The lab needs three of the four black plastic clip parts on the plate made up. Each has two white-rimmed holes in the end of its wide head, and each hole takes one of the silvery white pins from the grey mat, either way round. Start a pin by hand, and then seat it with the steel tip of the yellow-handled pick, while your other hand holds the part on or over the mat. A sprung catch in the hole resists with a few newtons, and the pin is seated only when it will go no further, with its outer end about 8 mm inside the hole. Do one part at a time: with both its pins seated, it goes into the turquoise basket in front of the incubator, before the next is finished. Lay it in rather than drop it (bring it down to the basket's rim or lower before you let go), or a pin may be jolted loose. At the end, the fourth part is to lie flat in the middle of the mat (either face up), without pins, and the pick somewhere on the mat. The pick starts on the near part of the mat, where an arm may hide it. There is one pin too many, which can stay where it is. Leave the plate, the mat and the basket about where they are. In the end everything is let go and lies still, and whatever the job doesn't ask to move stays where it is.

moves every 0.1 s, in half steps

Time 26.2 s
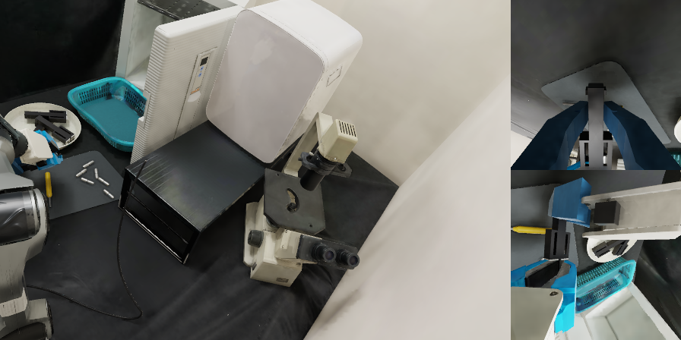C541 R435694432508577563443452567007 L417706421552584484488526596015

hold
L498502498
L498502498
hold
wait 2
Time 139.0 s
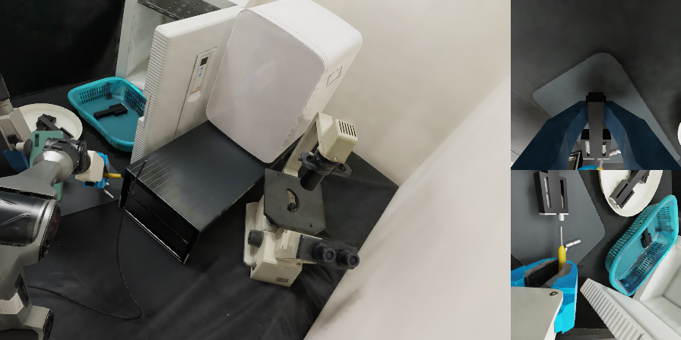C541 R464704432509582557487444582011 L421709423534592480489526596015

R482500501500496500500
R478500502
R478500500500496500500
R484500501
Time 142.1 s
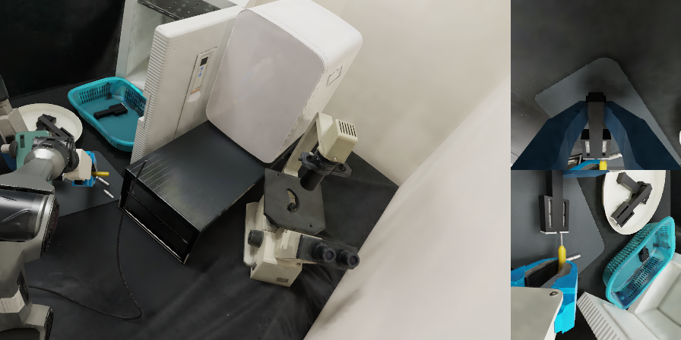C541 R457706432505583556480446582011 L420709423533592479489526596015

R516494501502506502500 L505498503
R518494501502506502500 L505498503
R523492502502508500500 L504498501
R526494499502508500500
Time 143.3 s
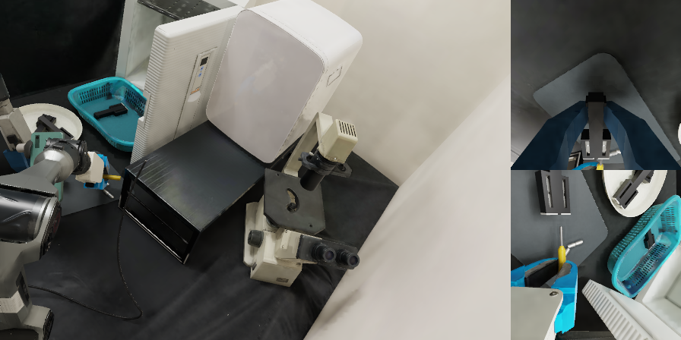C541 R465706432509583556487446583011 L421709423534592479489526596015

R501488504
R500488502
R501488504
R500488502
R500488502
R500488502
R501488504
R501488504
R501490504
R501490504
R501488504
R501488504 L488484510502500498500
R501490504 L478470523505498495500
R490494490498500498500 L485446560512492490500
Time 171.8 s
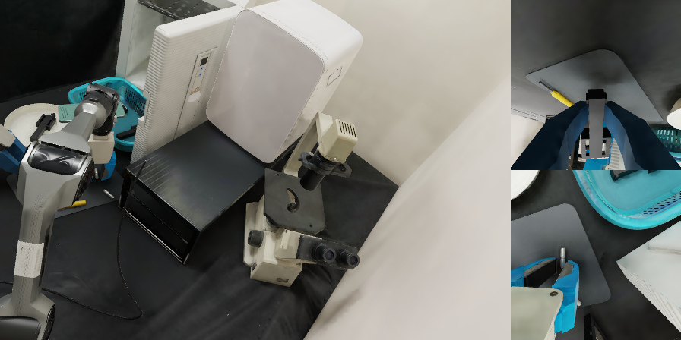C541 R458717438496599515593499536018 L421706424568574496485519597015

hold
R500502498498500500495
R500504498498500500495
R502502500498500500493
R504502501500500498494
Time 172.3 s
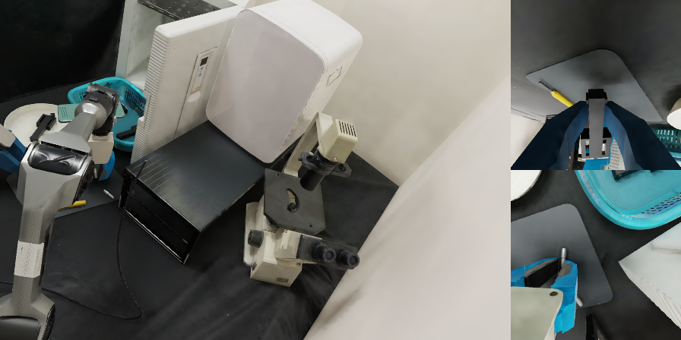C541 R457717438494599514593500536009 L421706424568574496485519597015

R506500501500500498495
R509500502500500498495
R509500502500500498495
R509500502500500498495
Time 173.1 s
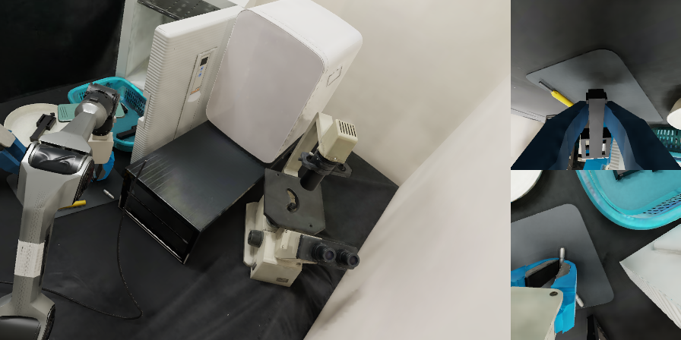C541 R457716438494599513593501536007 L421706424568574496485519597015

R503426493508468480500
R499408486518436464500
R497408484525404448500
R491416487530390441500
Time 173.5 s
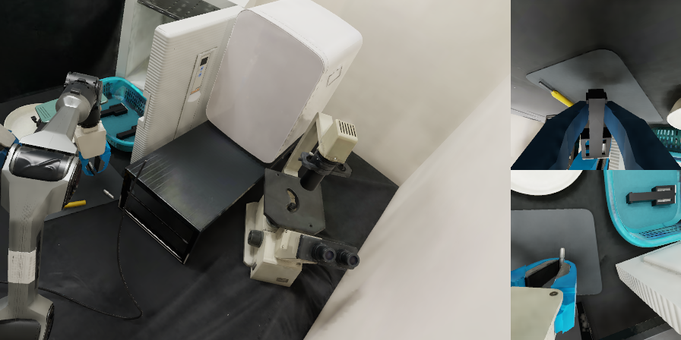C541 R457705434505598521574482565007 L421706424568574496485519597015

R493428495531386437500
R496432501532384435500
R496428503532384435500
R494424503532384433500
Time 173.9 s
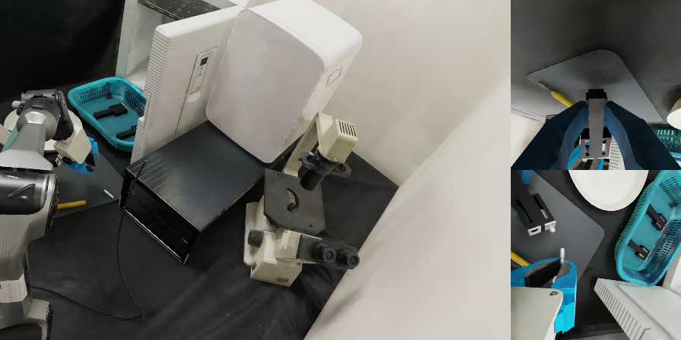C541 R456698431515590542512456589007 L421706424568574496485519597015

R483414497531396439500
R474408493530408445500
R467436496522442465500
R464470501515468481500
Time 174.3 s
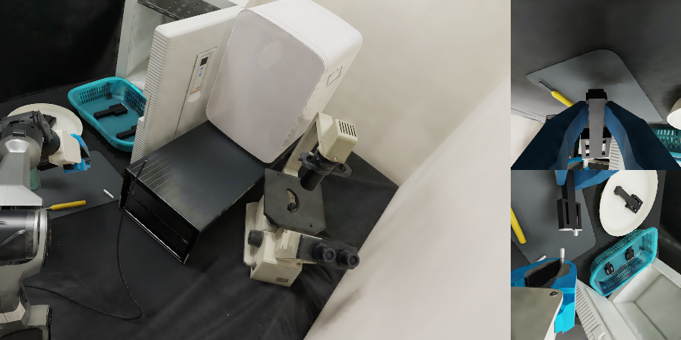C541 R453689429514580558461450578007 L421706424568574496485519597015

R472486505509488492500
R485486507507496497500
R494480509508498499500
R498480511506498499500
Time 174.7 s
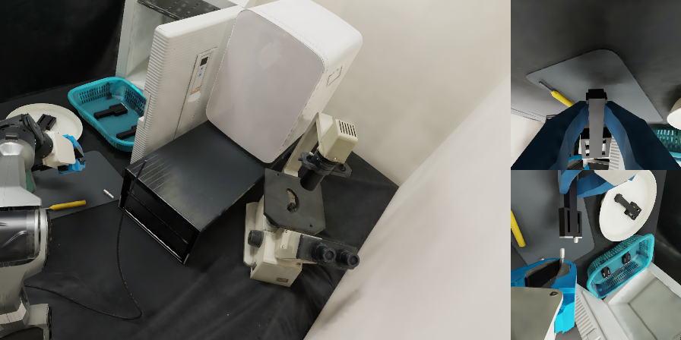C541 R450690428514579559458450576007 L421706424568574496485519597015

R498482509506498499500
R498480509506498499500
R498480509506498499500
R498480509506498499500
R498480509506498499500
R498480509506498499500
R498480509506498499500
R498480509506498499500
R498482509506498499500
R498486509
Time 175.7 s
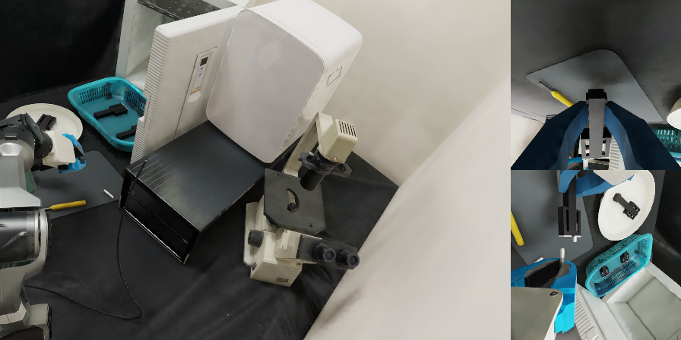C541 R450689429514579560458450575007 L421706424568574496485519597015

R499490506
R499492504
R498492502
R498494502
R498494502
R498494502
R498494502
R498494502
R500494502
R500496502
R500496502
R500496502
hold
hold
R500496502
R500496502
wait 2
R492506501498498500500
R486514501496496499500
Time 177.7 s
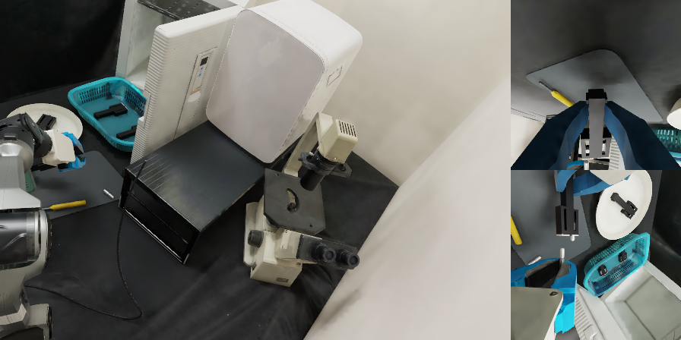C541 R450688429513578561457449574007 L421706424568574496485519597015

R486514501
R482518499496496499500
R481520497496494499500
R481518495496494499500
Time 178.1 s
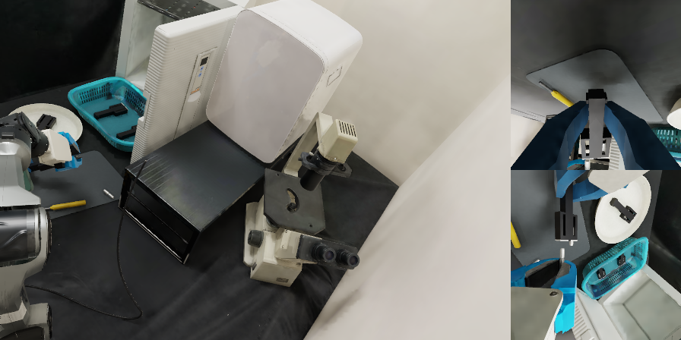C541 R447689429512578561456449574007 L421706424568574496485519597015

R483518497496496499500
R485522495493496497500
R485522495493496497500
R485520495493496497500
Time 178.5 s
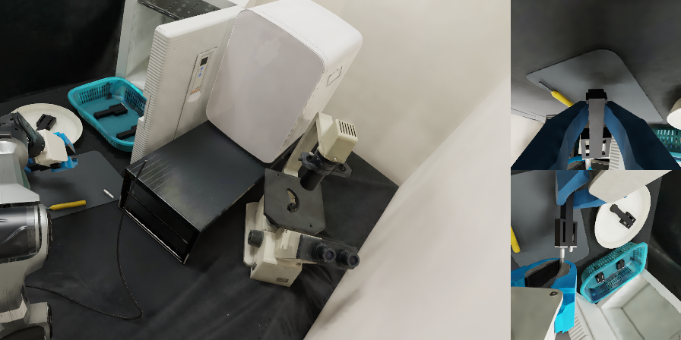C541 R445690429511579560454450573007 L421706424568574496485519597015

R489516496
R493514495
R495510497
R495510497
R495510497
R495510497
R495510497
R495508497
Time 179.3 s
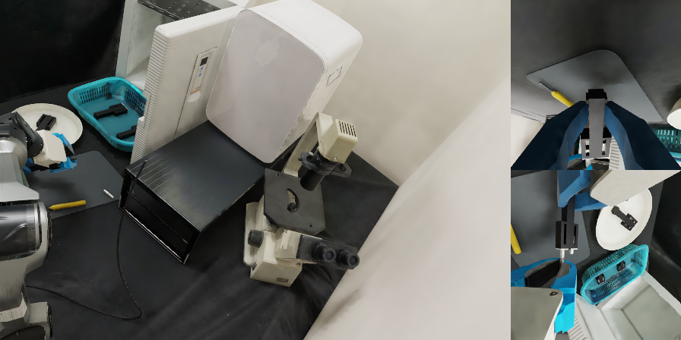C541 R444691429512579560453452574007 L421706424568574496485519597015

R495508497
R498506498
R498504498
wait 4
R496504499500498500500
R491508498
R491508498498496500500
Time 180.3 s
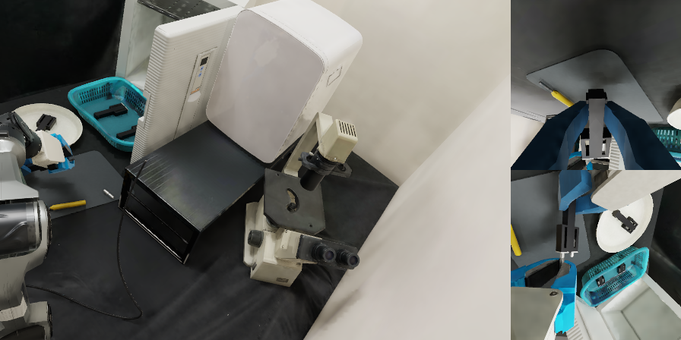C541 R443692428511580559452452574007 L421706424568574496485519597015

R487510496
R485510497498496500500
R485510497
R489508498
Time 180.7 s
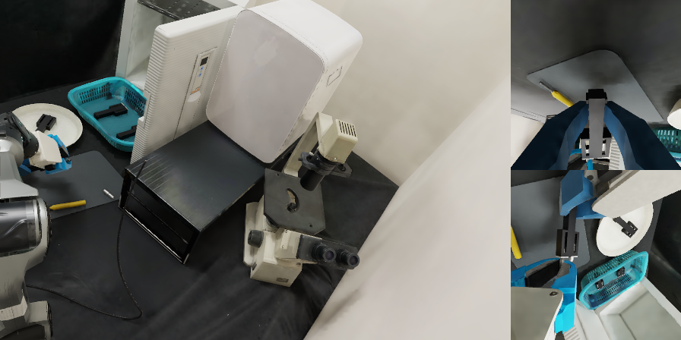C541 R442693428510580558450453573007 L421706424568574496485519597015

R494504499
R498504498
R498504500
R498502500
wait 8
R498502500500500500518
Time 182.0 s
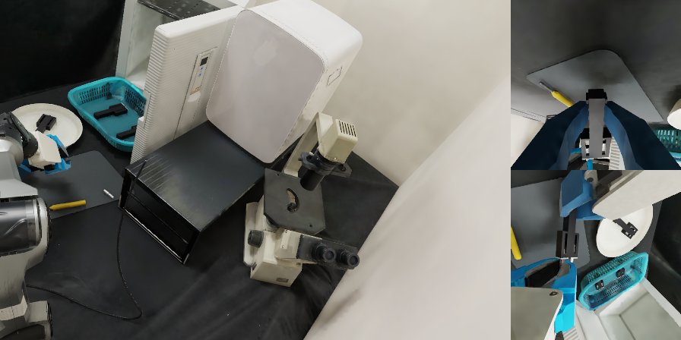C541 R441693428510581558450453573010 L421706424568574496485519597015

R498502500500500500518
R500502498500500500511
R504502497
R505504495
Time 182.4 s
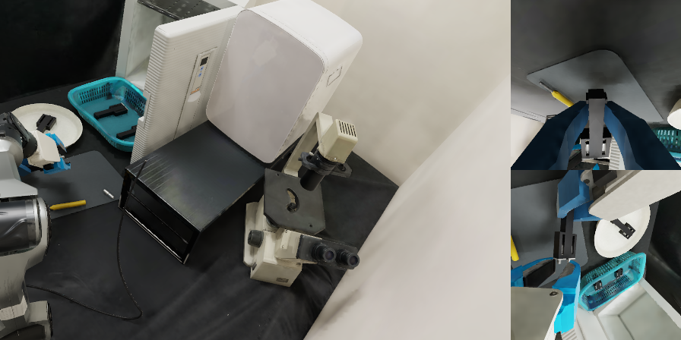C541 R440693429509580559450452573023 L421706424568574496485519597015

R505504495
R517488491
R528472489
R541488460483504495500
R555506437466510492500
R548538422440510493500
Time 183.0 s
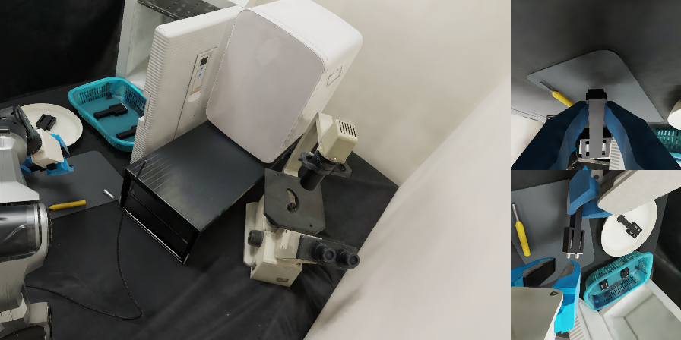C541 R444692424511585551452460578023 L421706423568574496485519597015

R538562420420508499500
R524580420424498508500
R515588420434490519500
R510574437456490514500
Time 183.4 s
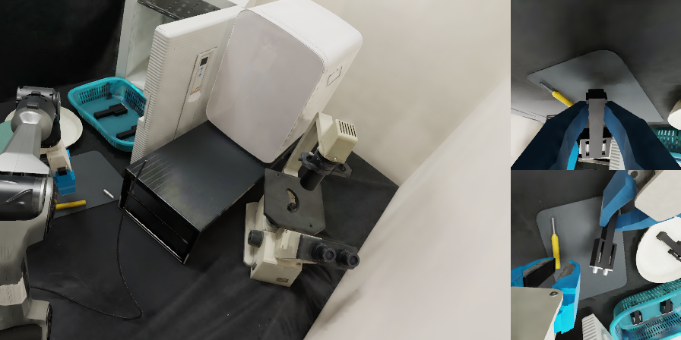C541 R448704414506598517453488587023 L421706423568574496485519597015

R504556458471494508500
R504530477484498501500
R503514483490500500500
R504504487
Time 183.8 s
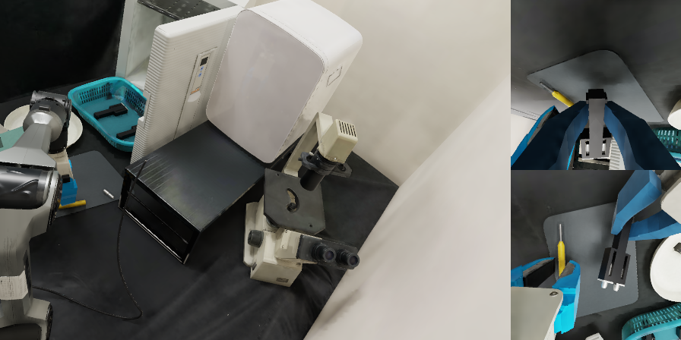C541 R448709411504599509452494587023 L421706423568574496485519597015

R504498491
R504498489
R504500489
R506500487
R506500487
R504500487
R506500487
R506500487
R504500487
R504500487
R506500487497484496500
R506500489497466494500
R508502486498428488500
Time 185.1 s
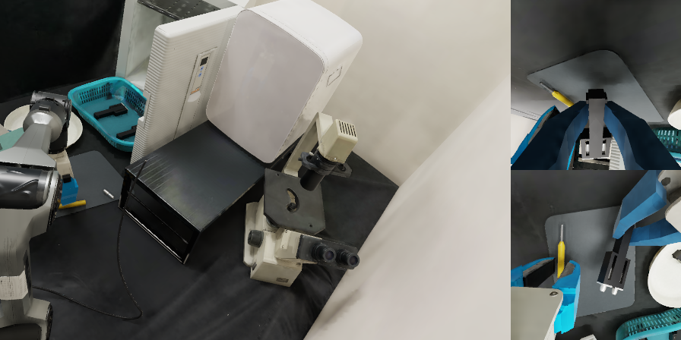C541 R448709411504599510442494582023 L421706423568574496485519597015

R510500486499398484500
R510498486500378480500
R513496491500370478500
R513496493499368476500
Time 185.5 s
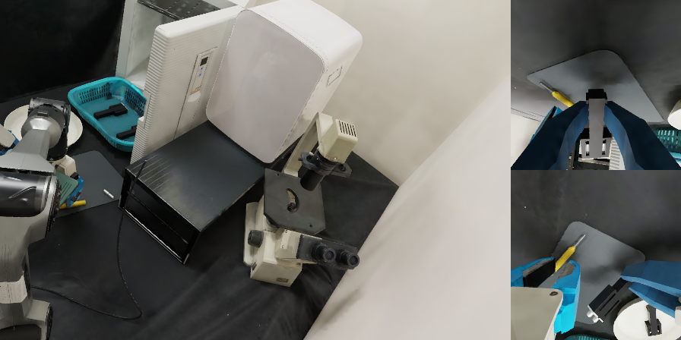C541 R447710410504599513405500530023 L421706423568574496485519597015

R513496493499368476500
R515496493497370476500
R517496495497370476500
R517496495496370476500
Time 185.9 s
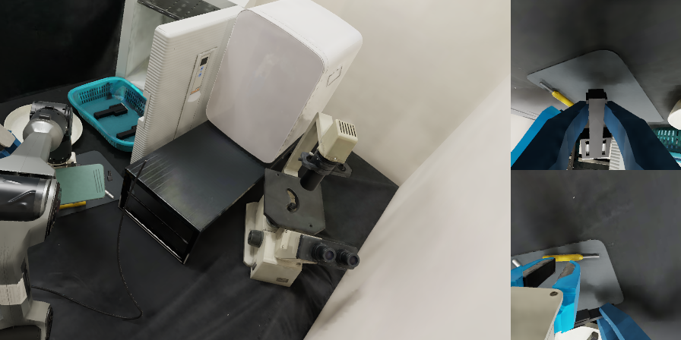C541 R447709411504599516410510458023 L421706423568574496485519597015

R517498495494370477500
R517498493491370475500
R516496497489370476500
R516498497487372474500
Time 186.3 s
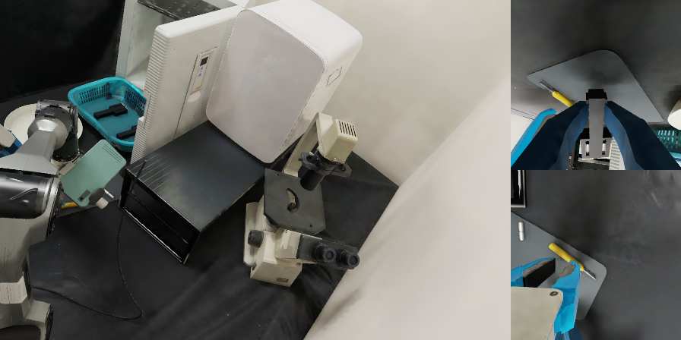C541 R447709412503599517462516409023 L421706423568574496485519597015

R517500493485372474500
R518500488485378474500
R515500485483384475500
R515502485486412480500
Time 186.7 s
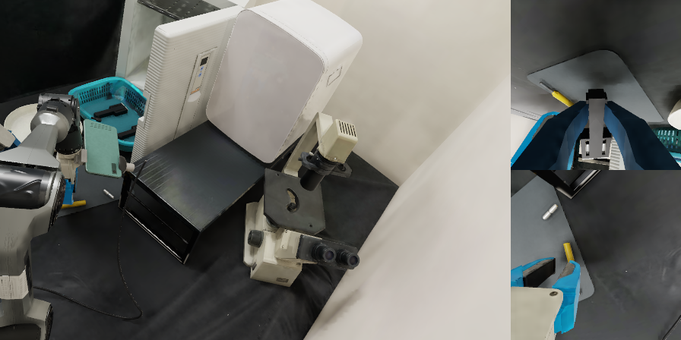C541 R448709413504599514528512405023 L421706423568574496485519597015

R513502485487438484500
R512502486490468492500
R510500486493486493500
R509500484493494495500
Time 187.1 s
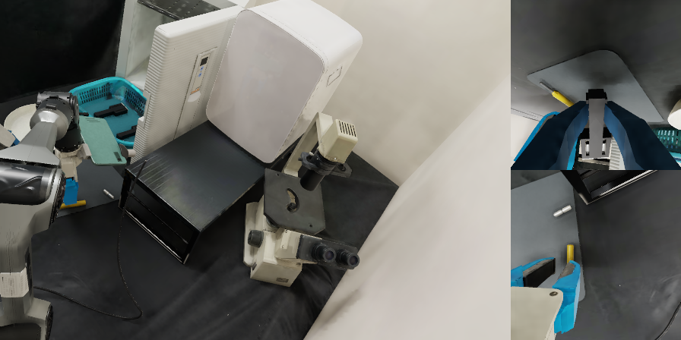C541 R449710412505599513547509412023 L421706423568574496485519597015

R509500484493498497500
R510500486495498497500
R508498486495500497500
R510498486495500497500
R509500484493500497500
R509500484495500497500
R510498486495500497500
R510498486495500497500
R509500484493500497500
R509500484493500497500
R511504482493500495500
R514510479491500494500
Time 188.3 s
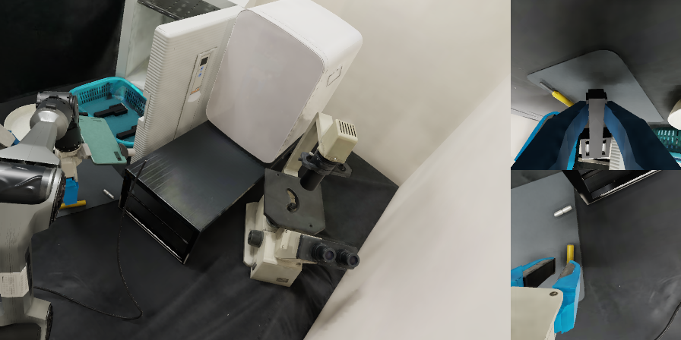C541 R449710412505599512548508413023 L421706423568574496485519597015

R514520479487500494500
R513526481485500495500
R509524484487500496500
R509518484489500496500
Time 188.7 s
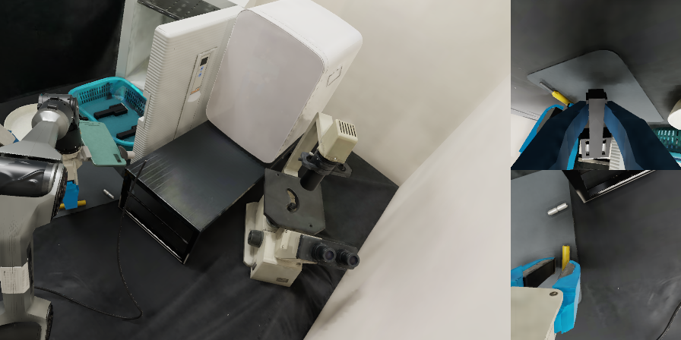C541 R449714412507599508548504412023 L421706423568574496485519597015

R510516486489500496500
R510510488491500498500
R510508488493500497500
R510504486493500497500
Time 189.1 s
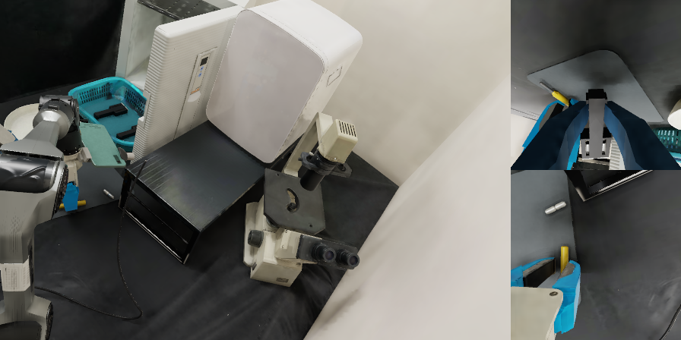C541 R449716412507600506548502412023 L421706423568574496485519597015

R508502486493500497500
R510502486495502497500
R510500486
R510500486
R509500484
R507500482494500499500
R506500489
R504502489
R502502491
R501502494
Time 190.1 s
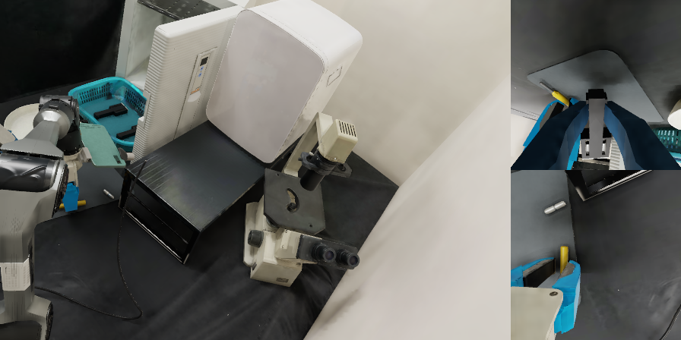C541 R449716412507600505548501412023 L421706423568574496485519597015

R503502493
R503502493
R503502493
R503502493
R503502493
R503502493
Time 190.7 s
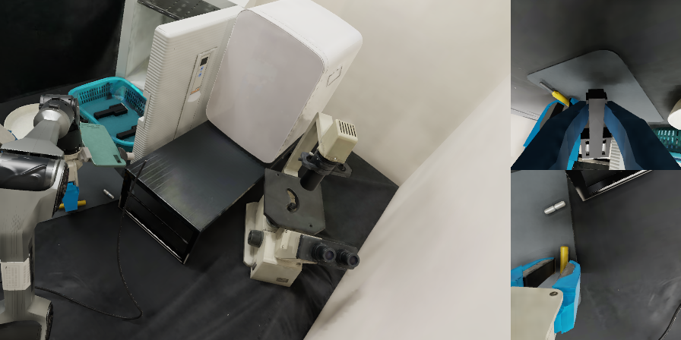C541 R449716412507600505548500412023 L421706423568574496485519597015

R503502493
R501502494
R501502494
R501502494
R501502494
R501500494
R501502494
R501474494506500501500
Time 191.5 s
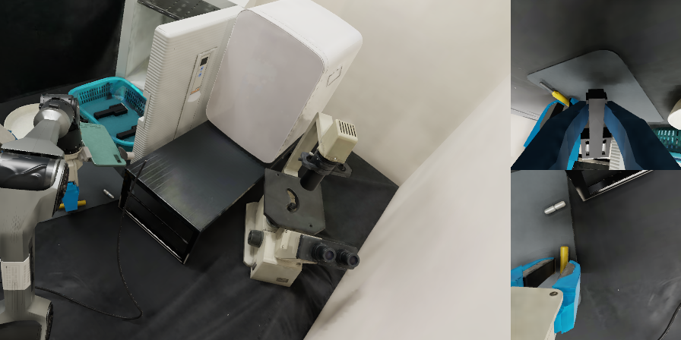C541 R449716412507600504548500412023 L421706423568574496485519597015

R501448494515500501500
R501432496519500503500
R500426502521502502500
R500442502519512505500
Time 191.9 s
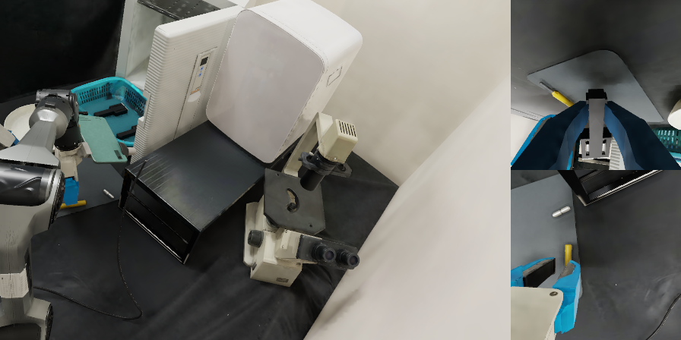C541 R450707411506599513548508413023 L421706423568574496485519597015

R500458500515522505500
R500474498512552512500
R500482498512576518500
R499488496511604524500
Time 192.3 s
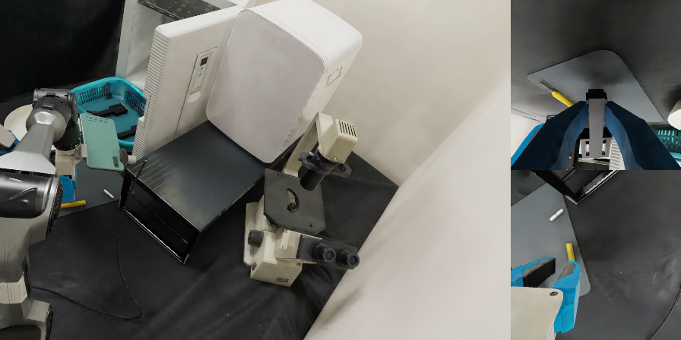C541 R449704411505598517522516404023 L421706423568574496485519597015

R497490496511620528500
R497492496512634530500
R498494498512642532500
R498496500510646531500
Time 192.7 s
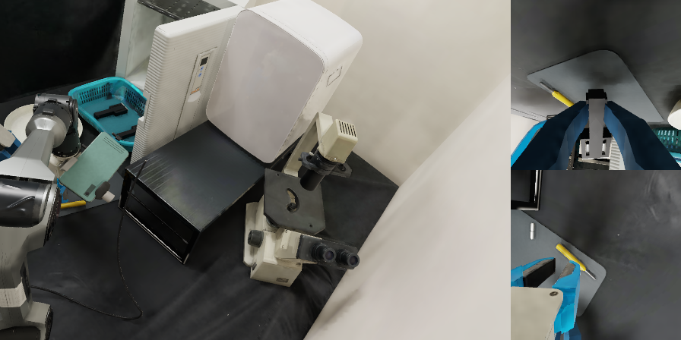C541 R449704410504598518451518414023 L421706423568574496485519597015

R496496501510648531500
R496496501508648529500
R494498501507648527500
R492500501505646528500
